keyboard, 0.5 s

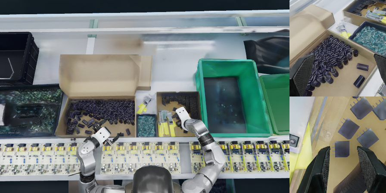R 188 987 266, -19 91 36, 89 1 46, 34. L -155 835 202, 58 43 69, 67 24 -70, 82. Camera 1006, -1 92 39, 100 1 0

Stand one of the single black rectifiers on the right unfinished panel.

R> f1 x9
